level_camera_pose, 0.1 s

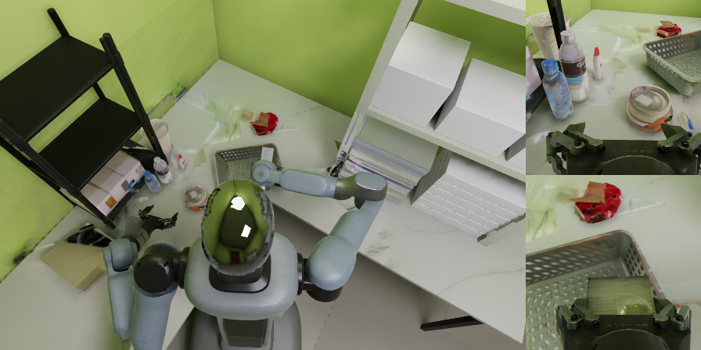R 49 1194 710, 7 82 56, 99 1 -14, 85. L -356 1174 500, 23 59 78, 96 0 -28, 103. Camera 1287, 2 87 49, 100 -2 0
R512799427507582556599501486085 L411794375523559578596500472103

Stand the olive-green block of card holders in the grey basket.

R512806427509582556599500485044
